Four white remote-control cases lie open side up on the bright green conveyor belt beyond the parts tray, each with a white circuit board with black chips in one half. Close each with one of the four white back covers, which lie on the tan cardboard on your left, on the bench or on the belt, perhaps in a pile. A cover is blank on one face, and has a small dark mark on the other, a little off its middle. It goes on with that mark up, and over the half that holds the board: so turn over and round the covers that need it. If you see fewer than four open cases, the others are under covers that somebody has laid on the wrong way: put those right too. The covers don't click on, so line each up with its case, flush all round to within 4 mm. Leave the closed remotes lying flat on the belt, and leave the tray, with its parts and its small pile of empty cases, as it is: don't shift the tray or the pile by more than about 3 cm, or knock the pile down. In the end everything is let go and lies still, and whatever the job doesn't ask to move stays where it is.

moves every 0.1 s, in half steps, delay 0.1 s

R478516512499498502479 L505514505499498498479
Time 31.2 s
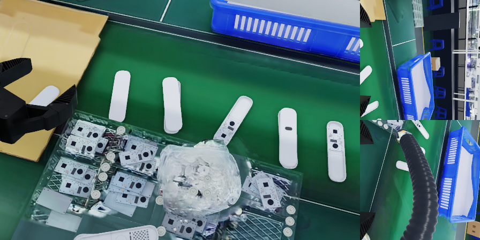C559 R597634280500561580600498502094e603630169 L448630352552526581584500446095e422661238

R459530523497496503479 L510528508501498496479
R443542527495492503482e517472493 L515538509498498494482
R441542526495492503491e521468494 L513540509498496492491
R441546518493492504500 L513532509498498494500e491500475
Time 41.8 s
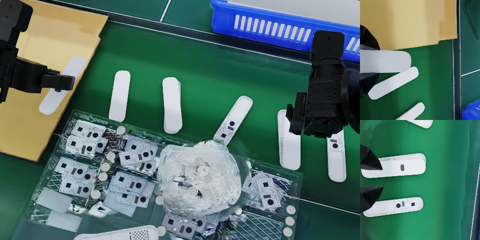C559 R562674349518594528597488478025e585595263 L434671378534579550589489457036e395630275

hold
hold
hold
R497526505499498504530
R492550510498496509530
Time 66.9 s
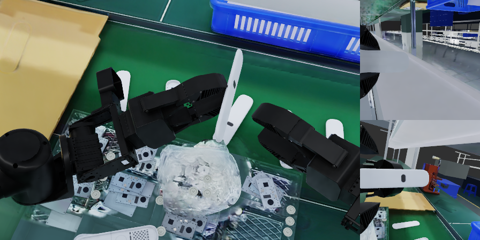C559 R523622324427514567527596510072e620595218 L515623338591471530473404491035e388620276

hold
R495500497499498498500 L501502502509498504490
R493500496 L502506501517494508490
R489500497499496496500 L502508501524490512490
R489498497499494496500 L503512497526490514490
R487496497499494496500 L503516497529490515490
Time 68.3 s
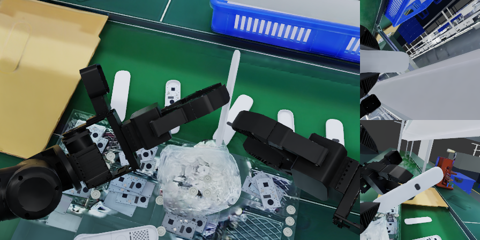C559 R516623321422523558534594508072e619593222 L515627340591477536508426433035e388622275

R486494495500494494500 L500512492533488514490
R486492493500492494500 L497514490531488515490
R485494491498492492500 L497514490531488515490
R486492495498492494500 L496514491533488514490
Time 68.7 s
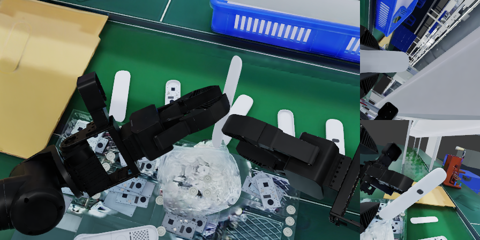C559 R513624319420528554538592509072e618592224 L514628338590478538521447418035e389623274

R486492495498492494500 L493514489533488514490
R491494496498492494500 L491514488531488515490
R490492494500492494500 L490512486533488514490
R491494496498492494500 L486514487532488512490
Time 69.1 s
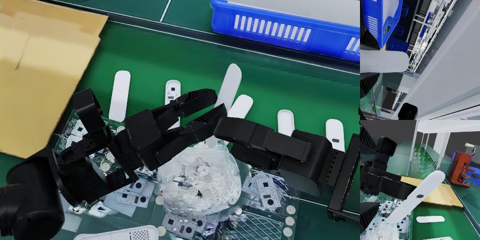C559 R510624318419532548541591509072e617590227 L513630336589477540533472410035e388624273

R489494497498490494500 L486514487532488512490
R491496498500492494500 L486514485532488512490
R493496498498492494500 L484512486532490512490
R493496496498490494500 L480514487532490512490
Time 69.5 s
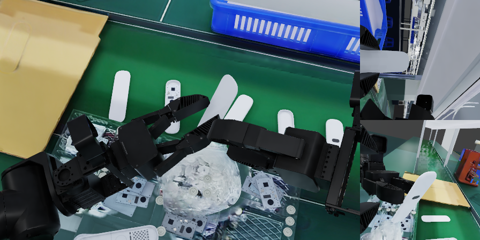C559 R508624317417536542544589510072e616589230 L510631333587474541542498409035e388624272

R496496499499492496500 L478514487534490512490
R495500497499492496500 L477514485534490512490
R495502497498490494500 L476510488534490512490
R495502497498490494500 L474508488536490509490
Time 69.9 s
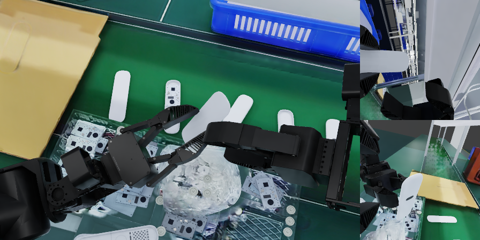C559 R507624316416540536546588512072e615587233 L506633329587471540548525416035e387624271

R498502499499492496500 L472510489536492509490
R499504496497490497500 L472512487536494509490
R499504496497490497500 L470510489537492509490
R500504500499492496500 L473510491537494507490
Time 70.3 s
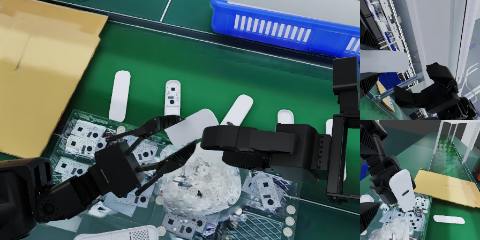C559 R506626314414543529548587514072e613586236 L501635326587466536549550428035e385623270

R499504498498490499500 L475512490537496507490
R499506496498490499500 L479512489537496507490
R499506498499492496500 L484512488537496507490
R499506496497490497500 L488510485536498505490
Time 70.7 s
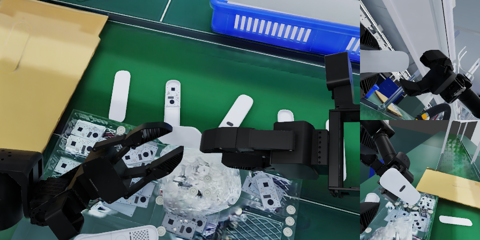C559 R506627314413544522548586515072e611586239 L496637323588462529548570447035e385623270

R499506498498490499500 L492508486536500505490
R502508499498490499500 L496506485538502502490
R501508498498490499500 L498504484537502500490
R501506498498490499500 L500500484537502500490
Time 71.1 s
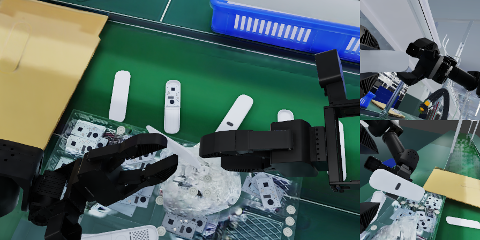C559 R505629312412546515548586517072e609585243 L494639319589458516545583468035e386624270

R501506498498490499500 L500498484539502500490
R502506499499492496500 L500494485539502498490
R502506499499492496500 L503494487537502499490
R501502498499494498500 L502496493522502498490
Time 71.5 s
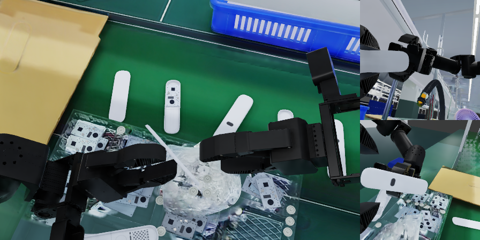C559 R506631312412547508548586518072e606585246 L494639315590456503544589491035e387624272

R500502500498494501500 L502496493520502499490
R501504498498494501500 L501498489526504497490
R502504499499494498500 L502496491524504498490
R501504498499494498500 L502498493522502496490
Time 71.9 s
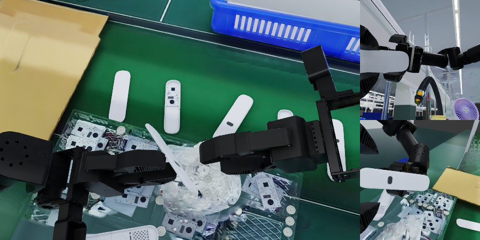C559 R506632311412548503547586520072e604585248 L494639313589455493545589506035e388624273

R499504498498494499500 L500500492524502496490
R499504498498494499500 L502504491524504496490
L501502496516502498490
hold
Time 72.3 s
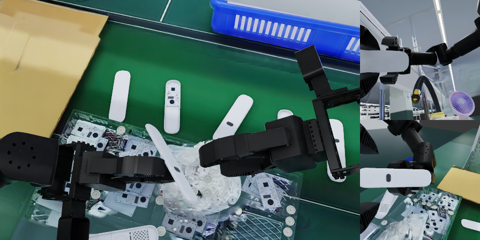C559 R506633310412548499547586520072e602585250 L494640311588455484547586519035e390624274

hold
hold
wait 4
R484508502501500502483
R470514506502502501483
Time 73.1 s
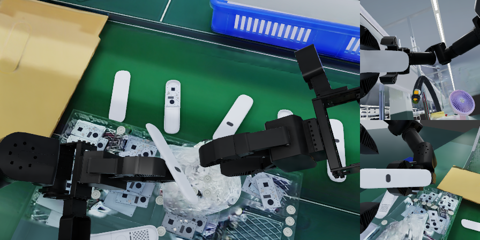C559 R505633311413548499547586521071e602585251 L494640311588455483547586520035e390624274

R474514503501502502486
R479512497500500500494
R477512500502502499500
R477514498
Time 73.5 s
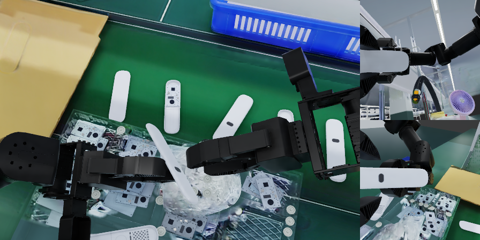C559 R501636312412548501547585521056e601586252 L494640311588455483547586520035e390624274

R486510495
R489508497
R489508497
R488510495
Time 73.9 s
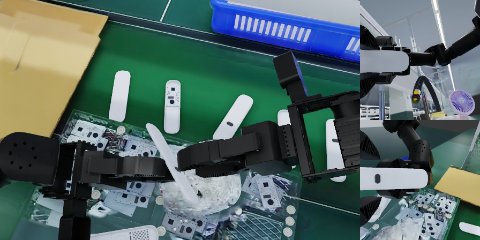C559 R498637311412548502547585522056e600587252 L494640311588455483547586520035e390624274

R488510495
R491508496
R493506496
R493506496
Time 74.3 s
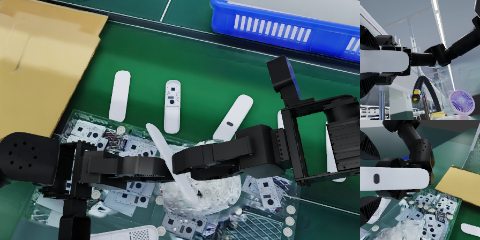C559 R496638311412548501547585522056e600588253 L494640311588455483547586520035e390624274

R493508496
R495506497
R498504499
R498502499501500502469
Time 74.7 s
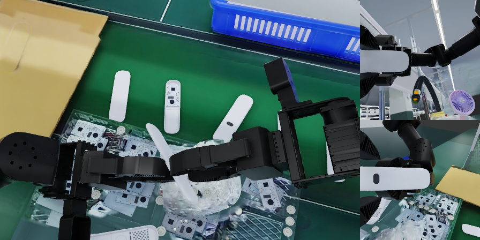C559 R495639310412548501547585522056e600588253 L494640311588455483547586520035e390624274

R498502499501500502469
R498502499498500501475
R500500500500502500490
R501500502500500500490
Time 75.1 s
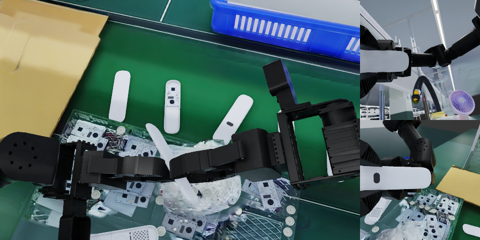C559 R495639310412548501547586521036e600589253 L494640311588455483548586520035e390624274

R500500500500500500490
hold
hold
hold
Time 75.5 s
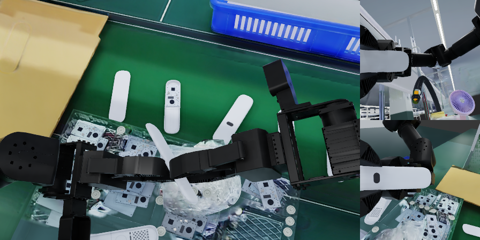C559 R495639310412548501547586521036e600589253 L494640311588455483548586520035e390624274

hold
L500500500500500500521
L500500500500500500521
L500500500500500500517
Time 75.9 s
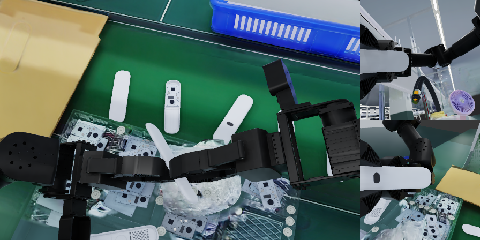C559 R495639310412548501547586521036e600589253 L494640311588455483548586520043e390624274

L500500500500500500507
hold
hold
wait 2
R507494504 L478510504501506502519
